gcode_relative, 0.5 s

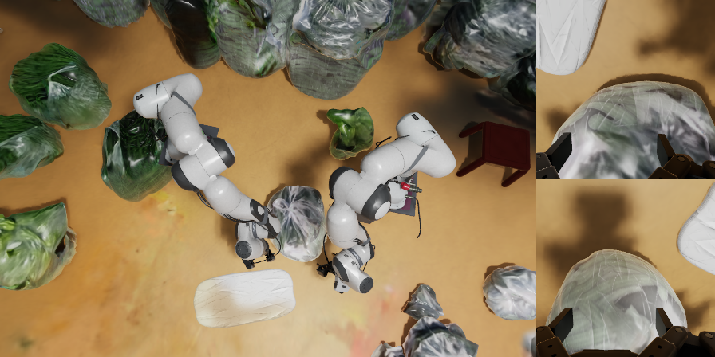R -397 -283 270, 29 35 -89, -72 69 4, 88. L -394 3 287, 21 -25 -94, 74 67 -1, 88. Camera -595 -11 1901, 32 5 -95, 20 -98 2

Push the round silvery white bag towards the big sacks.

T1 G91 G1 X8.7 Y11.6 Z-65.0 A0.0 B0.0 C0.1 S88.4
T2 G91 G1 X11.8 Y-10.9 Z-55.9 A0.0 B0.0 C0.0 S88.2
